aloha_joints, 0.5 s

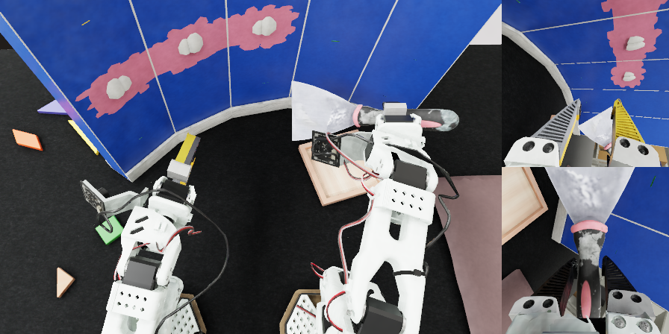R joints 18 -32 30 38 20, 246 -200 184, 78 -26 -57, 61 10 79, 20. L joints 8 -95 80 27 -9, 191 67 175, 95 -23 -21, 15 -25 96, 28. Camera -12 3 573, 42 -3 -91, -1 -100 2
[0.134, -1.652, 1.396, 0.476, -0.151, 0.26, 0.322, -0.563, 0.524, 0.656, 0.354, 0.19]

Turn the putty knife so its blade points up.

[0.326, -1.006, 1.448, -0.349, -0.099, 0.25, 0.291, -0.427, 0.289, 0.997, 0.039, 0.00]
